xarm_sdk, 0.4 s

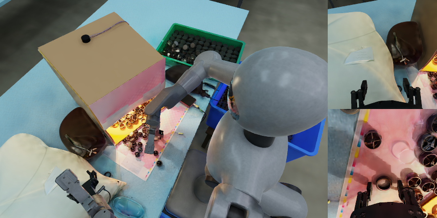R 376 -34 23, 1 0 -100, 94 35 1, 51. L 463 338 301, 80 -20 -57, -24 -97 0, 70. Camera 143 315 1022, 23 -46 -86, -89 -45 0
right.set_servo_cartesian([375.7, -33.6, 22.8, 179.5, 0.3, 110.5])
right.set_gripper_position(610)
left.set_servo_cartesian([463.0, 337.6, 300.7, 179.6, -55.2, -13.3])
left.set_gripper_position(850)

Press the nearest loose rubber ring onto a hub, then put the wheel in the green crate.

right.set_servo_cartesian([374.3, -33.2, 15.0, 179.7, 0.1, 110.9])
right.set_gripper_position(106)
